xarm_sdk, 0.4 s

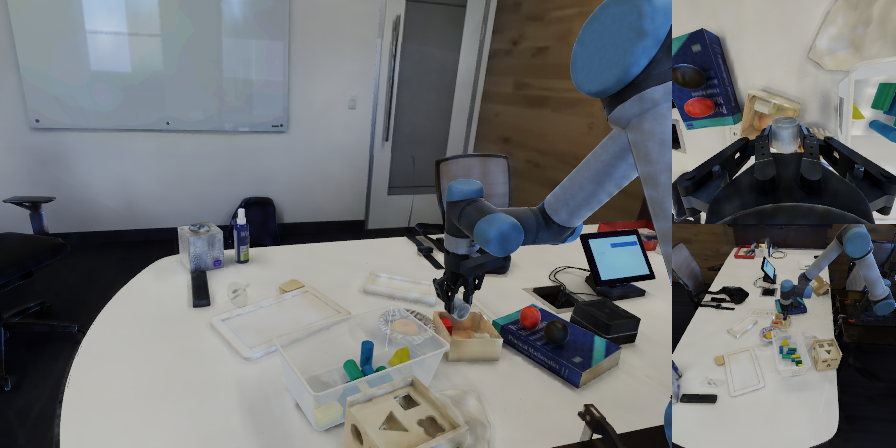R 603 63 148, 6 -16 -99, -12 98 -17, 41. Camera -155 625 650, 90 -29 -34, -29 -96 6
arm.set_servo_cartesian([603.4, 62.8, 147.9, -170.5, 2.3, -172.8])
arm.set_gripper_position(406)

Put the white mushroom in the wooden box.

arm.set_servo_cartesian([638.6, -2.7, 127.2, -172.0, 2.4, -170.4])
arm.set_gripper_position(8)
